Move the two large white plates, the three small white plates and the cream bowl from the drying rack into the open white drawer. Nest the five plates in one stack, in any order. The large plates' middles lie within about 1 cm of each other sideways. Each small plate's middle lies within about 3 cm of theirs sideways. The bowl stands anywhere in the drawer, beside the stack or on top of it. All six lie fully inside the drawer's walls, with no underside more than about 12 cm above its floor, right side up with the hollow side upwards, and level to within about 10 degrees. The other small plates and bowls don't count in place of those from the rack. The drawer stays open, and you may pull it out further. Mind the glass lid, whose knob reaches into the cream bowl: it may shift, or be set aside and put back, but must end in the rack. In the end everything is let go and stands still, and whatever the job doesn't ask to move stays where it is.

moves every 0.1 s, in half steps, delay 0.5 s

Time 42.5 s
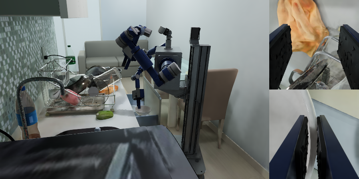C520 R506716688506589455448541575006e530602772 L475592625464592516545531416038e487524544

R500520498
R502512498
R502508498
R500504500
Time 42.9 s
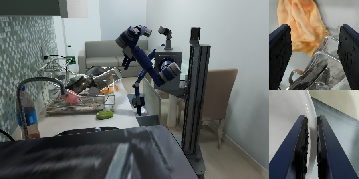C520 R507732688508589455446542573006e530613766 L475592625464592516545531416038e487524544

hold
hold
hold
R500500500500500500529
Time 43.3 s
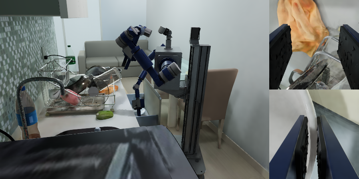C520 R507736688508589455446542573006e530616765 L475592625464592516545531416038e487524544

R500500500500500500529
R500500500500500500514
hold
hold
hold
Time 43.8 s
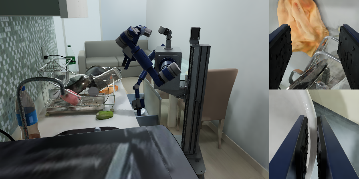C520 R507735688508589455446542573020e530616764 L475592625464592516545531416038e487524544

R501492504
R499484508
R496462511500500500505
R492442513500500500505
R487414510500498502514
R486394504500500502513
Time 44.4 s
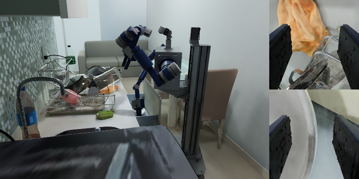C520 R507735687508589454446542573034e530615765 L475592625464592516545531416038e487524544

R485396496500500500516
R487404494500500500513
R487432494500500502508
R492460497500498502505
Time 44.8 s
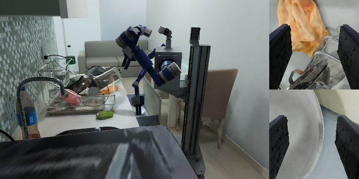C520 R505722689508589454446543573048e530607769 L475592625464592516545531416038e487524544

R498482498
R500496500
hold
hold
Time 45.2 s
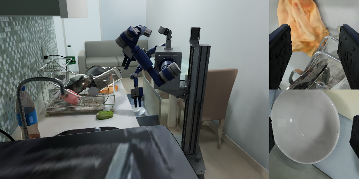C520 R503702687507588454446543573067e530596774 L475592625464592516545531416038e487524544

hold
hold
hold
hold
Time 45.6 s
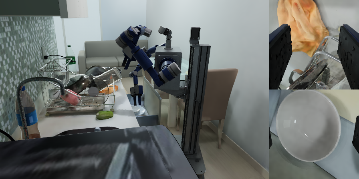C520 R502700688507589454446542573068e529594774 L475592625464592516545531416038e487524544

hold
hold
hold
hold
